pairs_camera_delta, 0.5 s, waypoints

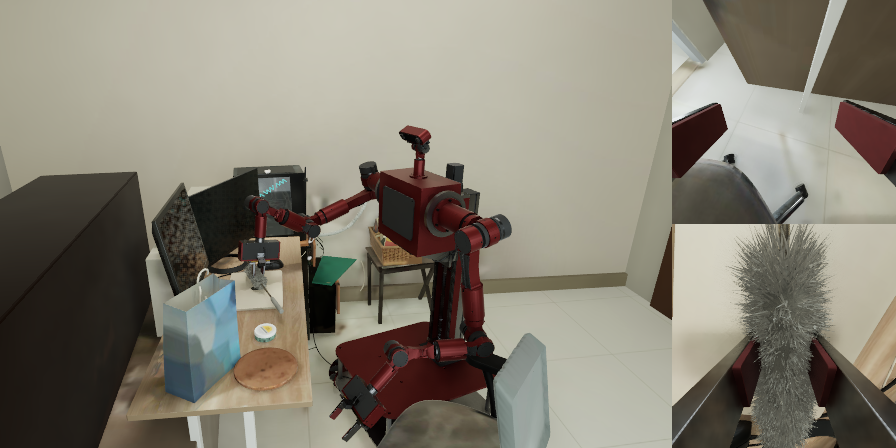R -317 211 1786, -9 97 20, -89 2 -46, 31. L 14 646 1408, -67 74 -6, -41 -30 86, 92. Base. Camera 866, 0 -94 -34

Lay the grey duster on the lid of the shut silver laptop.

R: position x=+0 y=+12 z=+3 rotation rx=+0.3 ry=+0.1 rz=+0.0 grip=-31 | L: position x=+0 y=+0 z=+0 | base forward=+0 left=+0 turn_left=+0.0
